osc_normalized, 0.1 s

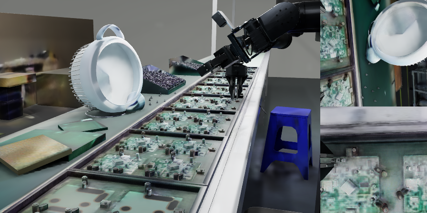R 179 -99 16, 0 7 -100, 100 -2 0, 9. L 259 238 135, 81 -9 -59, -12 -99 -2, 107. Camera 46 1402 273, 28 -94 -20, -96 -29 0

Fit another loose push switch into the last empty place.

[0.002, 0.000, 0.011, 0.000, 0.000, 0.000, 0.84, 0.000, 0.000, 0.000, 0.000, 0.000, 0.000, -1.00]
